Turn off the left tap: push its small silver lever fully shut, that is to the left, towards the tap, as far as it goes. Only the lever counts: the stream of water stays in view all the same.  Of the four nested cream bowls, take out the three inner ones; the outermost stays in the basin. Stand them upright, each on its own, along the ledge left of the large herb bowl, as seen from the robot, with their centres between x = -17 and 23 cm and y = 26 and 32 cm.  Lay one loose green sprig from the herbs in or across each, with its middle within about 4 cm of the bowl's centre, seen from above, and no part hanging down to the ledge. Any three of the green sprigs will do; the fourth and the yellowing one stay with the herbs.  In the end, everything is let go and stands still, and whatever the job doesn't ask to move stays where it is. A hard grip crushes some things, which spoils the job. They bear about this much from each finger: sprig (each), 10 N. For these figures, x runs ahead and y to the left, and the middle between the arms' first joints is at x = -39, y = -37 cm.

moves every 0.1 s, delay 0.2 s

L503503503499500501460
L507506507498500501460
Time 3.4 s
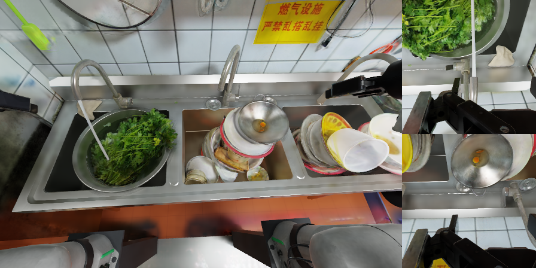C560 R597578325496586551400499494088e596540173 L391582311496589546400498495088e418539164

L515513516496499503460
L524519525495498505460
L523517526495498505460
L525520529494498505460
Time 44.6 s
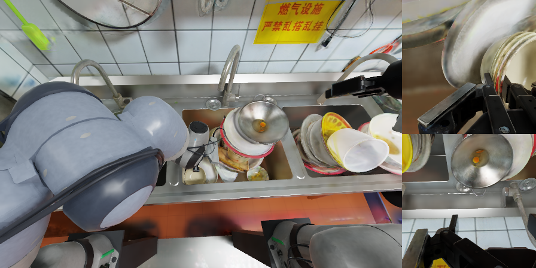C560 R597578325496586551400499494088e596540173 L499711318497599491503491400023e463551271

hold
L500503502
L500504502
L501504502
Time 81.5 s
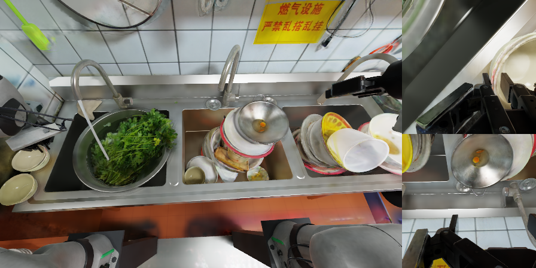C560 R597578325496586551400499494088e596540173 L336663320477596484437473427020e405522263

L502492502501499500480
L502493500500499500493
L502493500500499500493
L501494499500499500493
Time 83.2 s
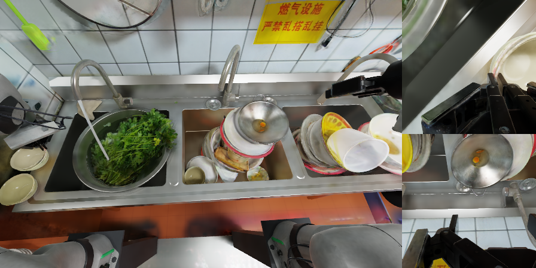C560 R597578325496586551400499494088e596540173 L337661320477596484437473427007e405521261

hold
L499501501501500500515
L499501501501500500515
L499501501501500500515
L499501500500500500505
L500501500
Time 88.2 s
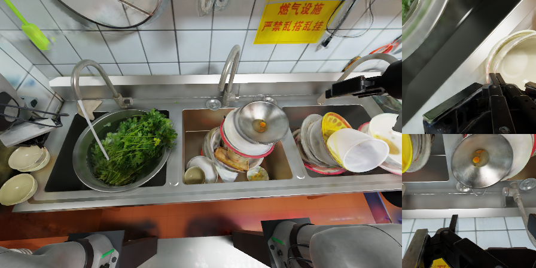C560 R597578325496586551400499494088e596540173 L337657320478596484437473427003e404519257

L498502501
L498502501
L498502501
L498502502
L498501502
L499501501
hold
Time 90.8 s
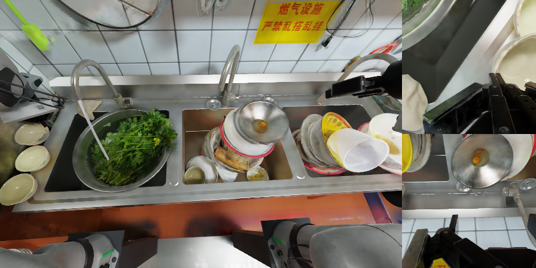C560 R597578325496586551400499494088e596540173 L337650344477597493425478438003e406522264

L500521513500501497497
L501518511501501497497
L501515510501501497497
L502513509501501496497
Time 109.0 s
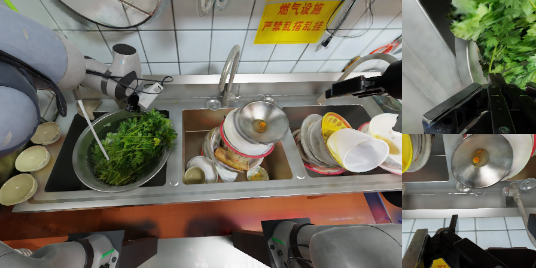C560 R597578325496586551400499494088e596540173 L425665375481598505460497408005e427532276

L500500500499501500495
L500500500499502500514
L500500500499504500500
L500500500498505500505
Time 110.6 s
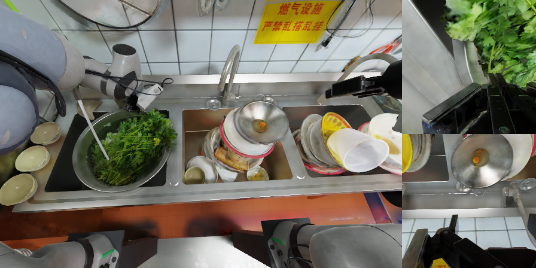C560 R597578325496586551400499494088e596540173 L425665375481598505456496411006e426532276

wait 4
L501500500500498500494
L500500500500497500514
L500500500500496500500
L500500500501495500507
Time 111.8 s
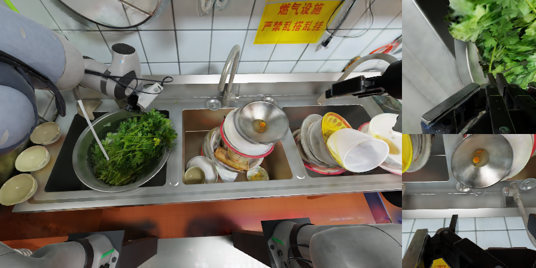C560 R597578325496586551400499494088e596540173 L425665375482598505458497409008e426532276

hold
hold
hold
hold
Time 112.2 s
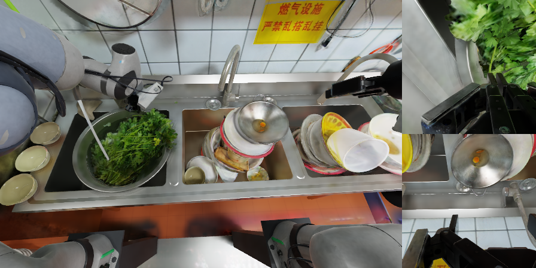C560 R597578325496586551400499494088e596540173 L425665375482598505459497409008e426532276

hold
hold
hold
hold
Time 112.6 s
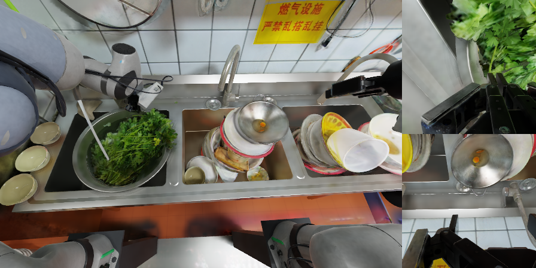C560 R597578325496586551400499494088e596540173 L425664375482598505460497408008e426532276

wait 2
L500504499499500500507
L502507499498499501507
L503508498498499501507
L505511498497498500500
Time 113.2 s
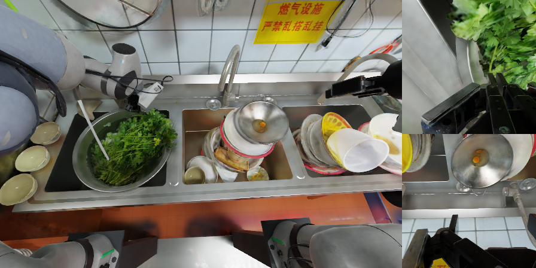C560 R597578325496586551400499494088e596540173 L425664375482598505460497408011e426532276

L506512499497498500500
L506512500497498500500
L505510502
L505508502
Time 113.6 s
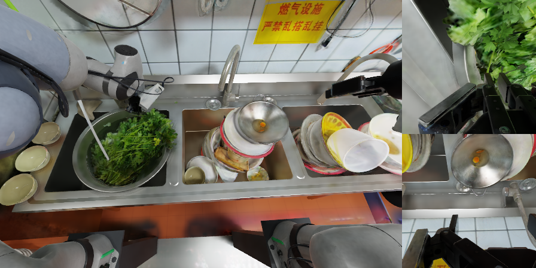C560 R597578325496586551400499494088e596540173 L426666374481598502462495408015e427533277

L505506502
L504504502
L504504502
L504504501
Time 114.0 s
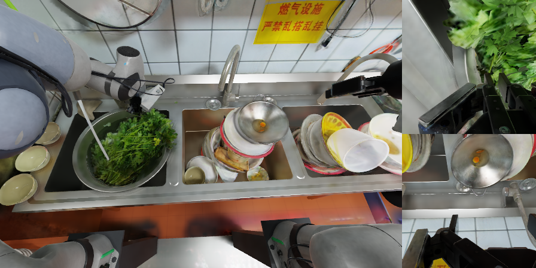C560 R597578325496586551400499494088e596540173 L426667374480598502462494408015e428534278

L504504501
L504504501
L503503501
hold
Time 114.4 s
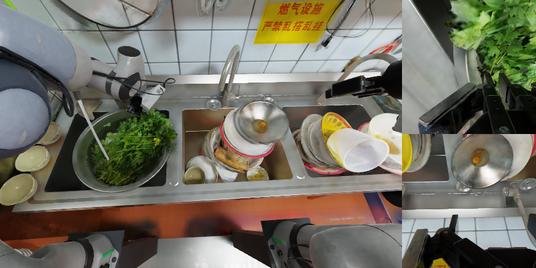C560 R597578325496586551400499494088e596540173 L427668374480598501462494408015e428534278

hold
hold
L499498499
L499498499
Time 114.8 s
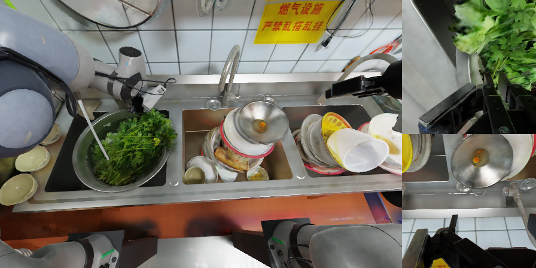C560 R597578325496586551400499494088e596540173 L427669374481598501463494407015e428535279

L499498499
L500498499
L500498499
L500498499
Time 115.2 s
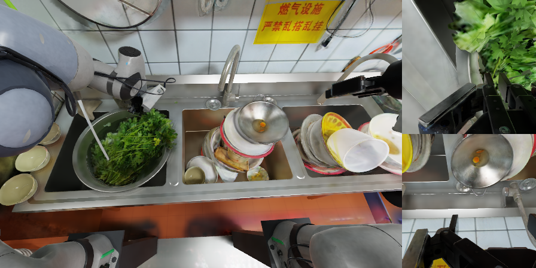C560 R597578325496586551400499494088e596540173 L427669374481598501463494407015e428535279

L500498499
L500498499
L500498499
L500498499
L500498499
L500499499
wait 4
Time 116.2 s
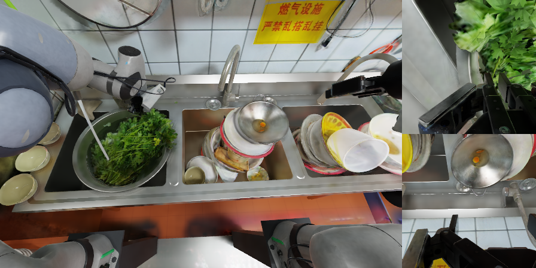C560 R597578325496586551400499494088e596540173 L427668374481598501463493407015e428535279

hold
L499502498
L499503498
L499505498
L499506499
L498507499
L498508500
L498509501
L498510502
L498511503
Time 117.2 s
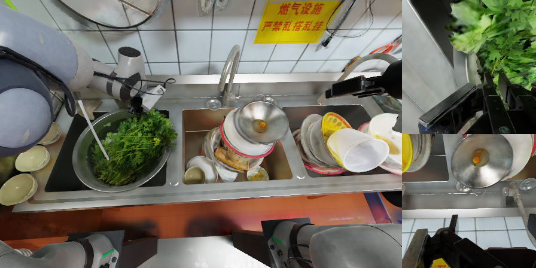C560 R597578325496586551400499494088e596540173 L427669373481598500463493407015e428535279

L499512503
L499513504
L499514505
L499514505
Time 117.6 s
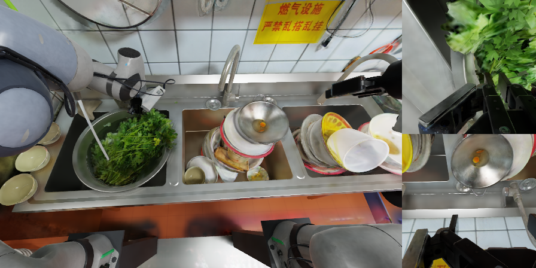C560 R597578325496586551400499494088e596540173 L426669373481598500463492407015e428535279

L499514505
L499514504
L499513504
L499513504
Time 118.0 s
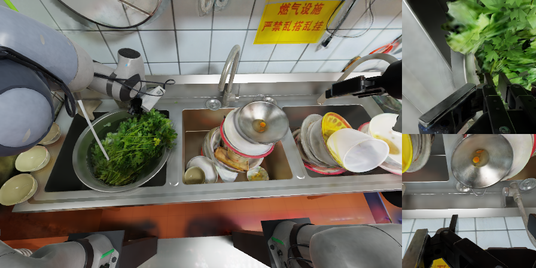C560 R597578325496586551400499494088e596540173 L426670373481598500463493407015e428535279

L500509504
L501510504
L500500500
hold
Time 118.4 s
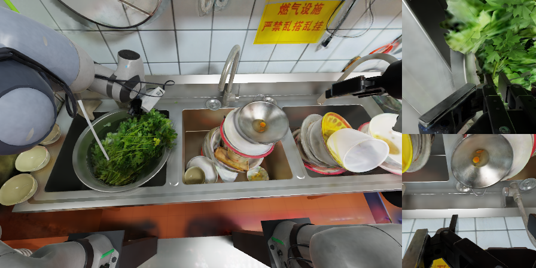C560 R597578325496586551400499494088e596540173 L426671373481598500463493407015e428535280

hold
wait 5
L500500499500500500491
L500500499499500500491
L500500499499500500491
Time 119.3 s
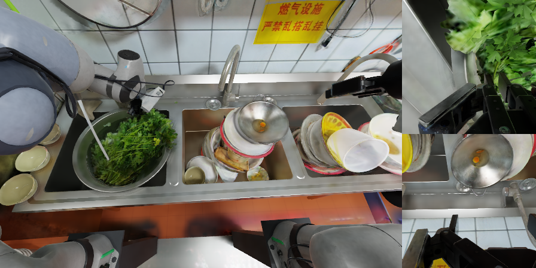C560 R597578325496586551400499494088e596540173 L426671374481598501463494407015e428535280

hold
hold
hold
hold
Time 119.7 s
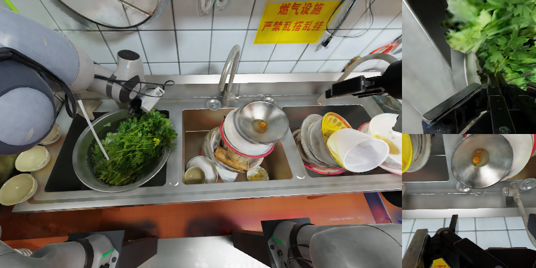C560 R597578325496586551400499494088e596540173 L426671374481598501463494408006e428535280

hold
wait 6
L500500499500500501514
L500500500500500501505
L500501500500500500505
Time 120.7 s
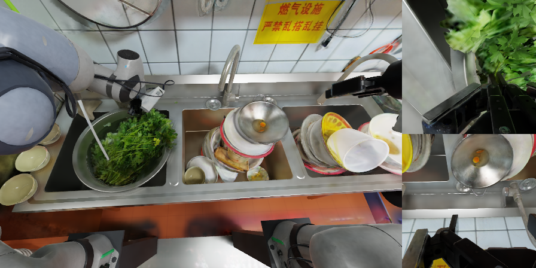C560 R597578325496586551400499494088e596540173 L426671373482598500463493407006e428535280

L501500502501500500493
L501500502
hold
hold
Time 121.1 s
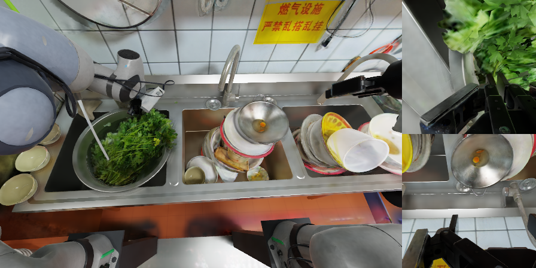C560 R597578325496586551400499494088e596540173 L426671373481598499463492407011e428535280

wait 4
L500501502501500500494
L499501501501500500494
L498501501501500500494
L498501499
L498501499
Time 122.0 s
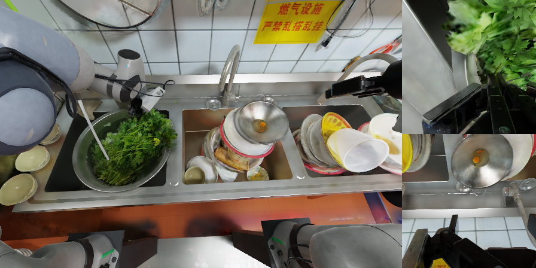C560 R597578325496586551400499494088e596540173 L426671374482598500462493408006e428535280

L498501499
L498501499
L498501499
L498501499
L498501499
L498501499
L498501499
L498501499
L498501499
L498501499
L498501499
L498501499
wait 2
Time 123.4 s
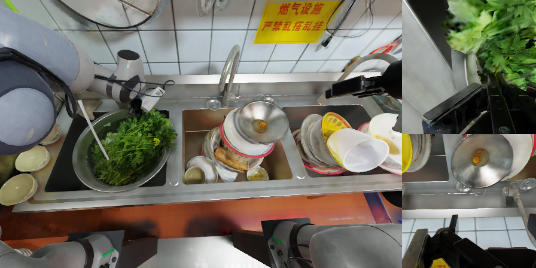C560 R597578325496586551400499494088e596540173 L426671374482598501463494407005e428535280

hold
L500489499
L500479499
L500479499
L500480499
L500483499
L499486499
L499490499
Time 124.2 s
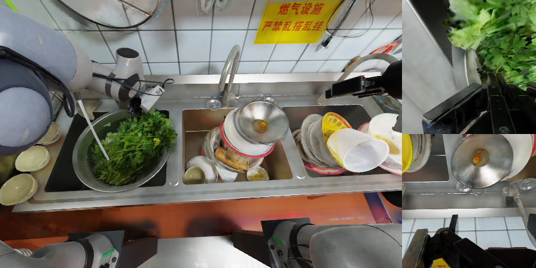C560 R597578325496586551400499494088e596540173 L426669374482598501463494407005e427534279

L499493499
L499497499
hold
hold
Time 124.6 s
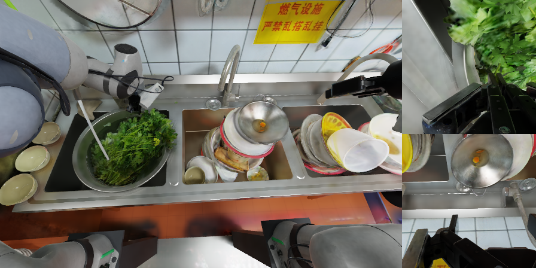C560 R597578325496586551400499494088e596540173 L426666373482598500463494407005e427533277

hold
hold
L500501502
L500501502
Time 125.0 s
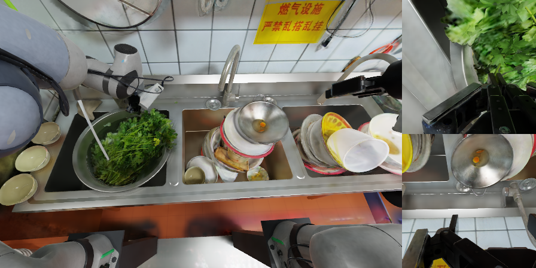C560 R597578325496586551400499494088e596540173 L426666373482598500463493407005e427533277

L500501502
L500501502
L500501502
L500501502
L500501502
L500501502
L500501502
L500501502
L500501502
L500501502
L500501502
L500501502
L497495493
L494490485
L494490485
L496490485
L499491487
L500492489
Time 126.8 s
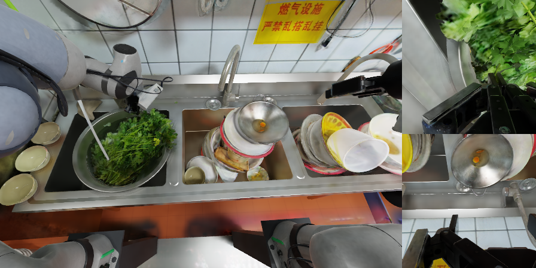C560 R597578325496586551400499494088e596540173 L424665372481598500463493408005e426532276

L501494491
L501496494
L500498497
hold
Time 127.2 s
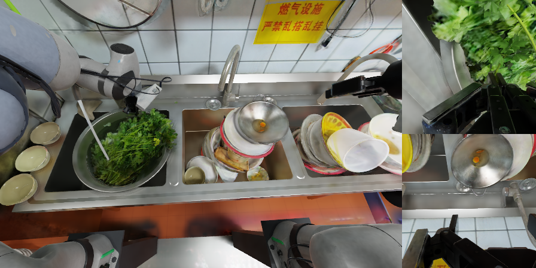C560 R597578325496586551400499494088e596540173 L424663369481598500462493408005e426530274

L500502502
L500502503
L500502503
L500502503
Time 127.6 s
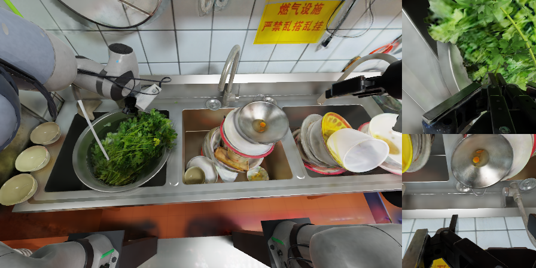C560 R597578325496586551400499494088e596540173 L424663369482598501462493408005e425529273

L500502503
L500502503
L500502503
L500502503
L500502503
L500502503
L500502503
L500501502
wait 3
L498498495
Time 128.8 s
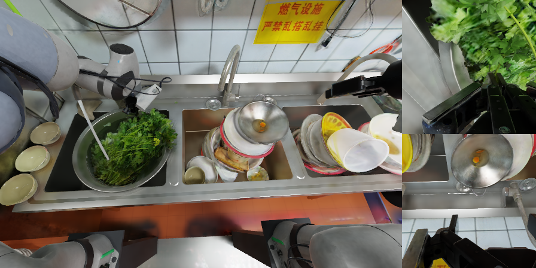C560 R597578325496586551400499494088e596540173 L424663369481598501462493408005e426530273

L497497492
L496496489
L495496487
L495495484
L496493482
L497492482
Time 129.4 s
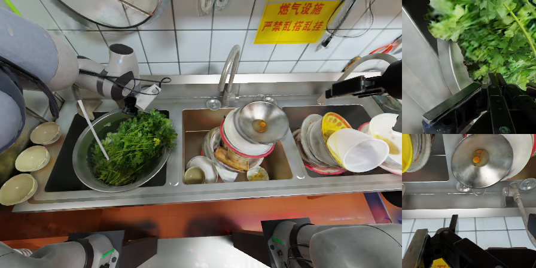C560 R597578325496586551400499494088e596540173 L423664369481598500462493408005e425529273

L498491484
L499491486
L500492488
L500493489
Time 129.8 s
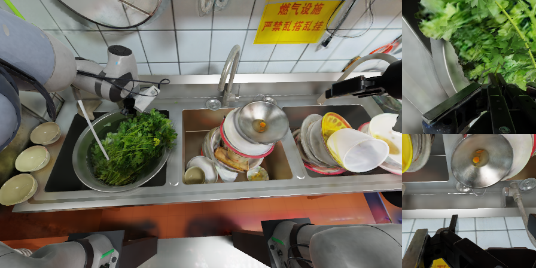C560 R597578325496586551400499494088e596540173 L422664367481598500462493408005e425529273

L500494490
L500495493
L500497496
hold
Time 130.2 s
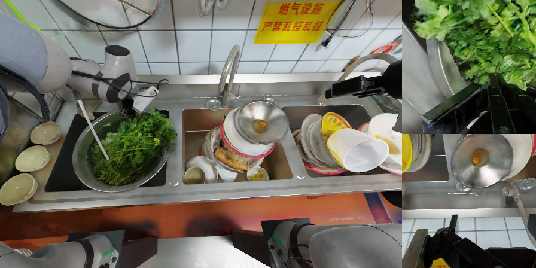C560 R597578325496586551400499494088e596540173 L422662365481598500462493408005e424527271

hold
L500502502
L500502503
L500502503
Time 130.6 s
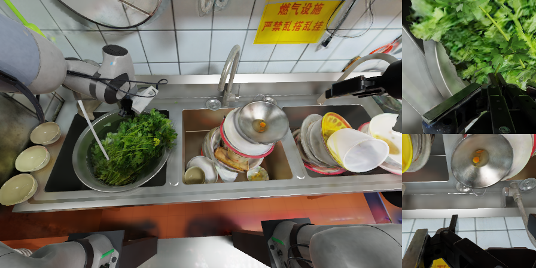C560 R597578325496586551400499494088e596540173 L422661364482598501463494408005e424526269

L500502503
L500502503
L500502503
L500502503
L500502503
L500502503
L500502503
L500501502
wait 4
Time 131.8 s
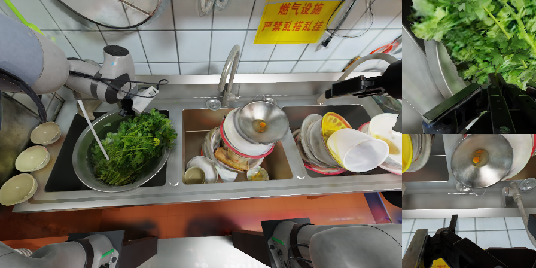C560 R597578325496586551400499494088e596540173 L422662364481598501463493408005e424527270

L499498495
L497497492
L496497490
L496496487
L496495484
L497494482
L497492482
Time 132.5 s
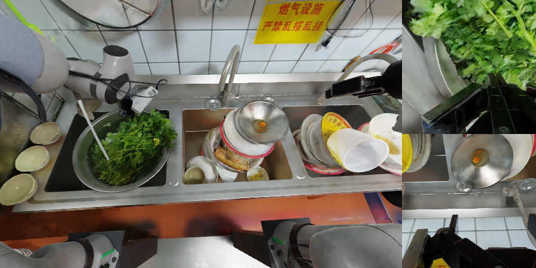C560 R597578325496586551400499494088e596540173 L421662364481598500463493407005e424527270

L499491484
L500491487
L500492488
L501493489
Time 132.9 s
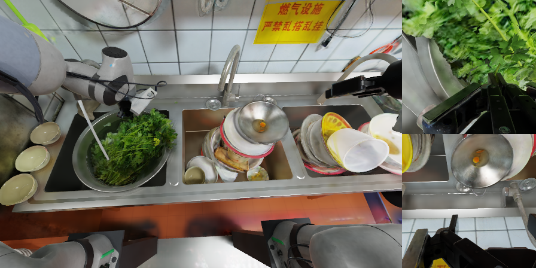C560 R597578325496586551400499494088e596540173 L420662362480598500463493407005e424526269

L500494490
L501494491
L500495493
L500497496
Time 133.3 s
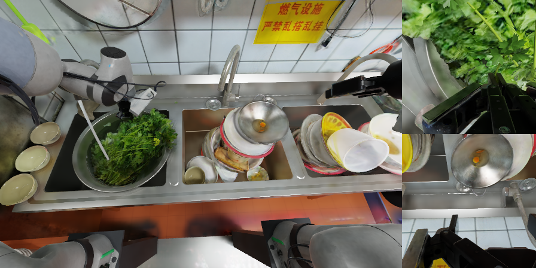C560 R597578325496586551400499494088e596540173 L420661361481598500463493407005e423525268

hold
hold
L500502502
L500502503
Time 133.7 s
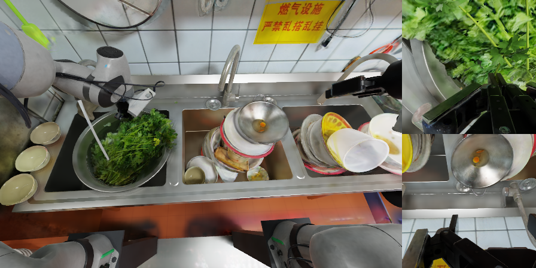C560 R597578325496586551400499494088e596540173 L420660359482598501463494407005e422524265

L500502503
L500502503
L500502503
L500502503
L500502503
L500502503
L500502503
L500502503
L500502503
L500501502
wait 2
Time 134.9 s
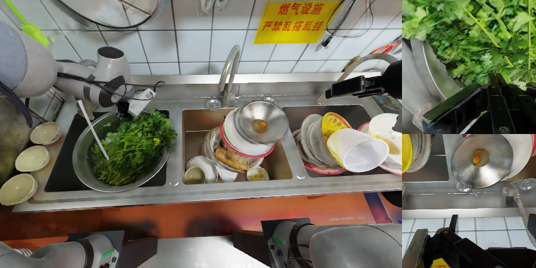C560 R597578325496586551400499494088e596540173 L420660360481598501462493408005e422524266

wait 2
L498498495
L497497492
L496496489
L495495487
L494495484
L494493482
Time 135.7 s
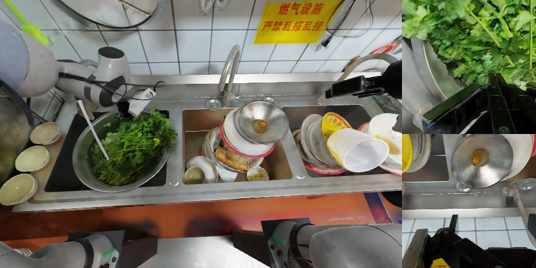C560 R597578325496586551400499494088e596540173 L420661360481598500463493408005e422524266

L495492482
L497491485
L498491487
L499492489
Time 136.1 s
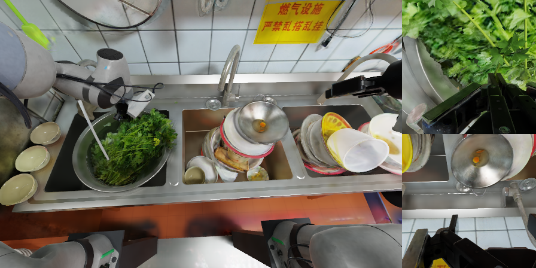C560 R597578325496586551400499494088e596540173 L418661358480598500463492407005e422524266

L499493490
L499494490
L499494491
L499494491
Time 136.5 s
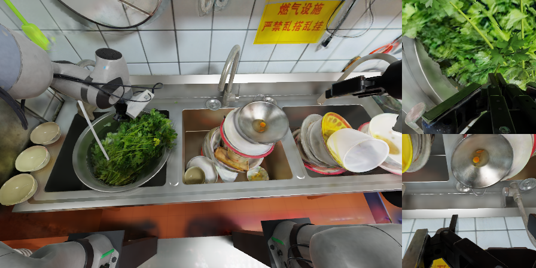C560 R597578325496586551400499494088e596540173 L418660357481598500463493407005e421523264

L499495493
L500497496
hold
hold
